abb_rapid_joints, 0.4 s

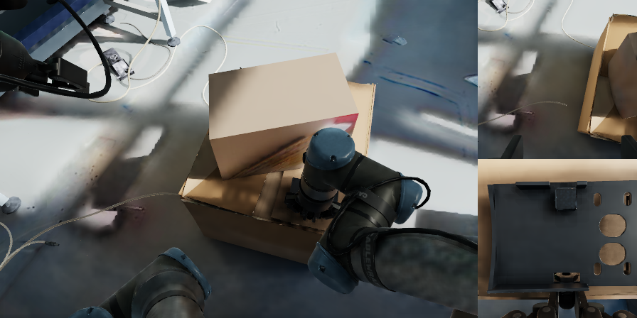R joints -34 -92 -140 -37 91 69, 307 -85 399, 1 0 -100, -23 -97 0, 17. L joints -47 -54 -110 -86 73 40, 372 363 795, 46 0 -89, 0 -100 0, 87. Camera 8 9 1158, 52 10 -85, 5 -99 -9
T_ROB_R: MoveAbsJ [-34.3,-92.1,-140.5,-36.9,91.5,68.6], vmax, fine, tool0;
T_ROB_R: g_MoveTo 17.4;
T_ROB_L: MoveAbsJ [-46.8,-54.0,-110.4,-85.6,73.1,40.1], vmax, fine, tool0;
T_ROB_L: g_MoveTo 87.0;

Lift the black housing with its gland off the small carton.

T_ROB_R: MoveAbsJ [-34.6,-94.9,-141.3,-33.5,91.9,68.3], vmax, fine, tool0;
T_ROB_R: g_MoveTo 45.0;
T_ROB_L: g_MoveTo 87.6;
